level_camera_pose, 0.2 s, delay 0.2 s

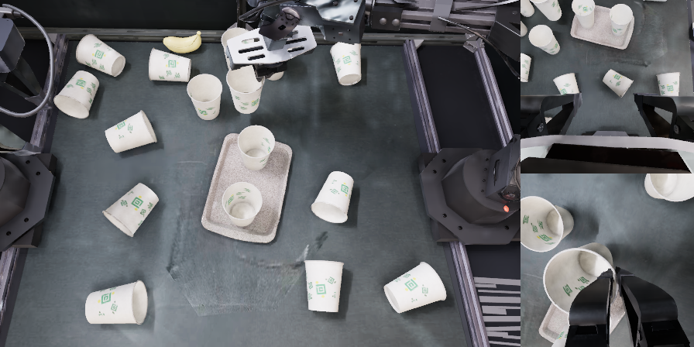R 27 569 452, -17 96 21, 93 9 34, 1. L -278 433 252, 48 88 1, 4 -1 -100, 63. Camera 711, 4 92 40, 100 -5 0
R507642363483596521593509534001 L431608313548588501504499400063

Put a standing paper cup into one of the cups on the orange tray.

R499630347473595517583514553000
